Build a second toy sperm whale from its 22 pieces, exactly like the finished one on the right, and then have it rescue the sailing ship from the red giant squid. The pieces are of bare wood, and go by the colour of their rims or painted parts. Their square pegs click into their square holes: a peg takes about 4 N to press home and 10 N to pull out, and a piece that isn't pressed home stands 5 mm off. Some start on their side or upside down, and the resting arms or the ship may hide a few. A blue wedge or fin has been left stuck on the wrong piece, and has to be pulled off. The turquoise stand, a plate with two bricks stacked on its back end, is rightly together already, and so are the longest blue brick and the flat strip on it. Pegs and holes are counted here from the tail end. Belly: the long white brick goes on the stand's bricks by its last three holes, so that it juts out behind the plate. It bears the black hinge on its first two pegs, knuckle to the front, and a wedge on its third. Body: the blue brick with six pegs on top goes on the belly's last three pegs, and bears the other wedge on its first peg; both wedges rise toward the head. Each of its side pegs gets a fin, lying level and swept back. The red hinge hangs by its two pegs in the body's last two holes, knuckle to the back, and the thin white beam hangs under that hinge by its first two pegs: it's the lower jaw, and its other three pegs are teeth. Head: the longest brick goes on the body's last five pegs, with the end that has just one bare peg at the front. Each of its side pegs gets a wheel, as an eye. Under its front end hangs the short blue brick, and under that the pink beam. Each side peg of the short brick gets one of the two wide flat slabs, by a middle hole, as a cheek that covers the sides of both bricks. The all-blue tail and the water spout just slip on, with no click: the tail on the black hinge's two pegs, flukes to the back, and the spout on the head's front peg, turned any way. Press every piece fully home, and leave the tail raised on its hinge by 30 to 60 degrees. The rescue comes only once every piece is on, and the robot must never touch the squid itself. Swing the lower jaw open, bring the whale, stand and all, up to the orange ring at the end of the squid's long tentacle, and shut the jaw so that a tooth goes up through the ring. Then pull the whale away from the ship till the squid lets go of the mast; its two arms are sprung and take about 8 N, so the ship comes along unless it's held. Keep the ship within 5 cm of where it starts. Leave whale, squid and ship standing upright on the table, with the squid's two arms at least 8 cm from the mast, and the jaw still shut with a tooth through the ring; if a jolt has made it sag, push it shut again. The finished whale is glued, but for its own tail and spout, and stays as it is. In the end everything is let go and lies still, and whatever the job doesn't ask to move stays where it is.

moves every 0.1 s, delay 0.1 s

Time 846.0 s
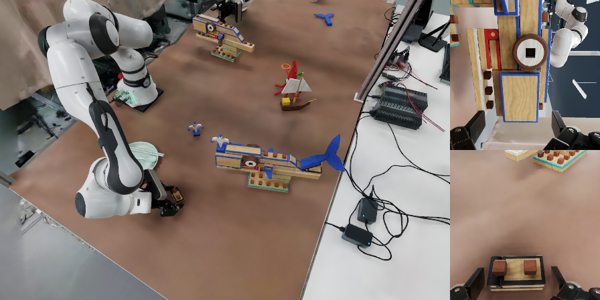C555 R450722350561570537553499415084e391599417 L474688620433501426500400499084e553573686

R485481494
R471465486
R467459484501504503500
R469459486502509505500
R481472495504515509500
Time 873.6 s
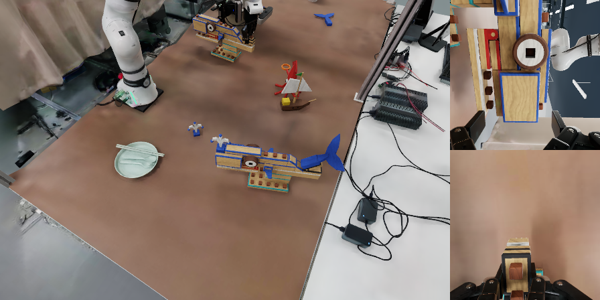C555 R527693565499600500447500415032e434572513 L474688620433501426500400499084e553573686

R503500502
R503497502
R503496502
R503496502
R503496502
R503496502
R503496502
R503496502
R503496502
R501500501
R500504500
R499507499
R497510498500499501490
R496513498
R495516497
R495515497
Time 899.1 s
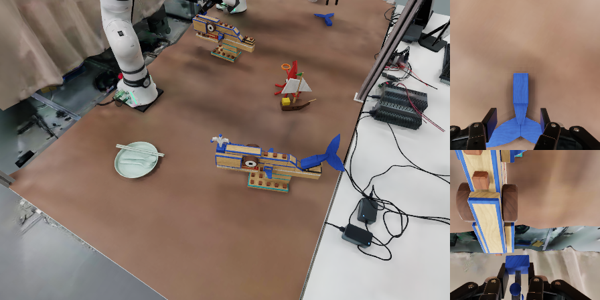C555 R464664595435570530455497411028e422564509 L670699679501594466400500494058e568574715

R478487536502507498490
R479488533502507498490
R482495527502506498490
R486501520503506499490
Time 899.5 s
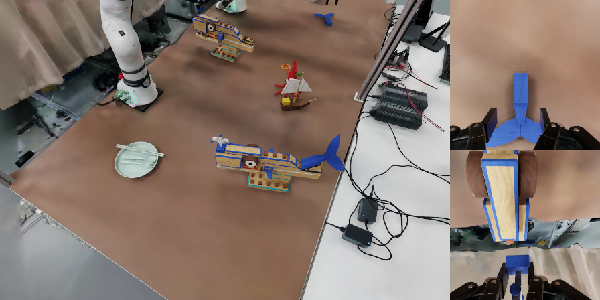C555 R459662603437571531453497412028e420563510 L670699679501594466400500494058e568574715

R489506514503506499490
R491507511502505499490
R492507510502505499490
R492505511502504499490
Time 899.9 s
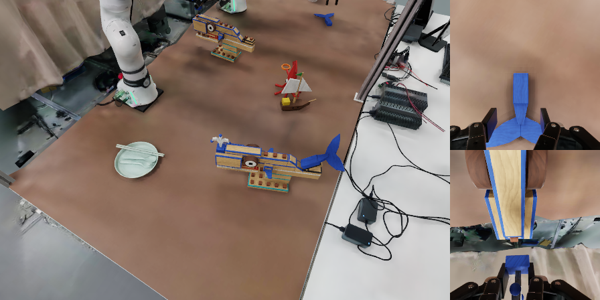C555 R457665606438571532452497412028e420563511 L670699679501594466400500494058e568574715

R492505512502505500490
R493505512502505500490
R494506512502504500490
R495504510502504500490
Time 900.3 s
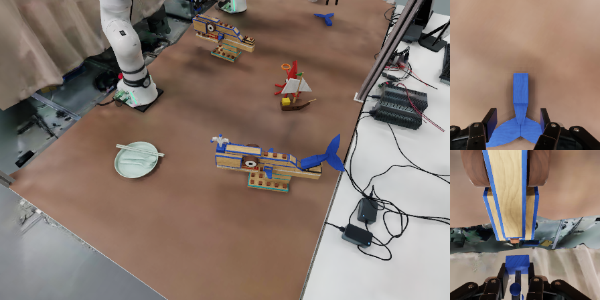C555 R456666607438571533451497413028e419563511 L670699679501594466400500494058e568574715

R496503510502504500490
R497502509503504500490
R498501508503504500490
R498501508502504500490
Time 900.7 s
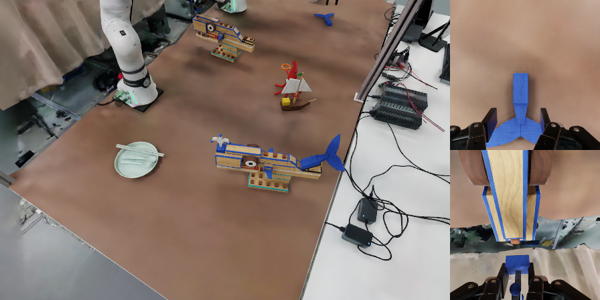C555 R455667608438571533451497413028e419563512 L670699679501594466400500494058e568574715

R498501507502503500490
R498501505502503499490
R498500503
hold
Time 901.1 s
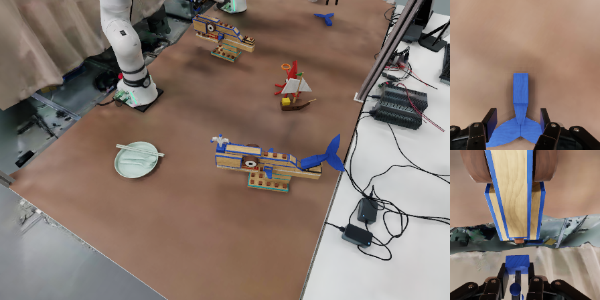C555 R455668610439571536448499415028e419563512 L670699679501594466400500494058e568574715

R499497498
R500496497
R500496497
R500496497
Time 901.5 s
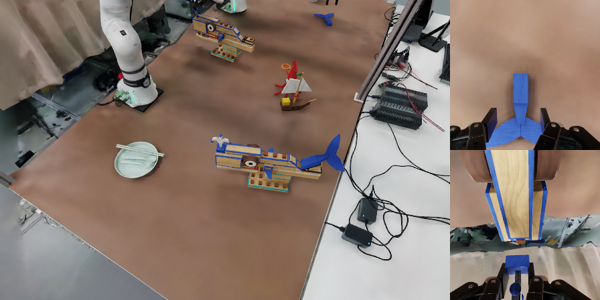C555 R455668610439571536447499415028e419563512 L670699679501594466400500494058e568574715

R499497498
R499499498
hold
hold
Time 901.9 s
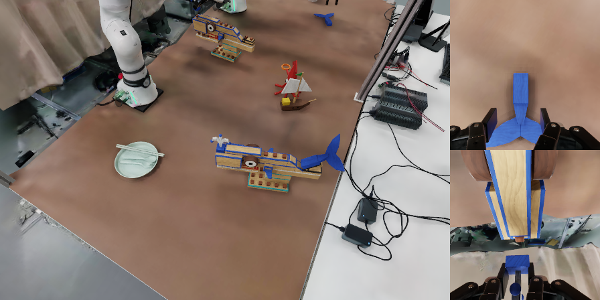C555 R455667609440571537448500415028e418563511 L670699679501594466400500494058e568574715

hold
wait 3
R500505500500499501490
R501508500
R501511500501500502490
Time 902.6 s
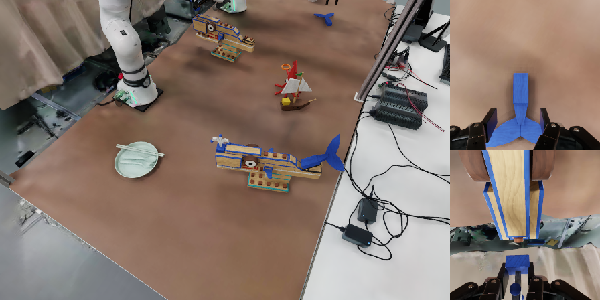C555 R454667609440571537448500415028e418562511 L670699679501594466400500494058e568574715

R501513500
R502515501
R503513502
R504514504
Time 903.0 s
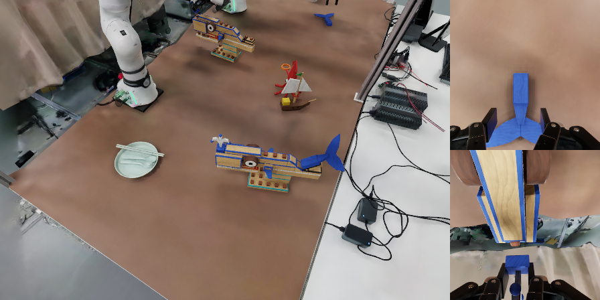C555 R454669608439570537448500415028e418563511 L670699679501594466400500494058e568574715

R504514504
R504513504
R504511504
R503508505
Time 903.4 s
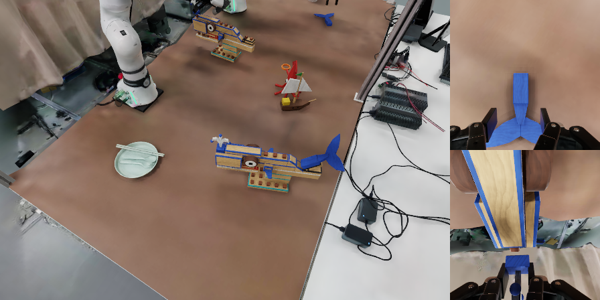C555 R454671608439570537448500415028e419563512 L670699679501594466400500494058e568574715

R503507505
R503506505
R503506505
R503505504
R503504504
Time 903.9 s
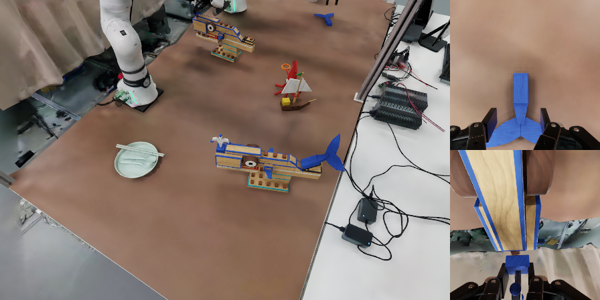C555 R454673608439570537448500415028e420564512 L670699679501594466400500494058e568574715

R502501504
R502499504
R502498503
R501498502
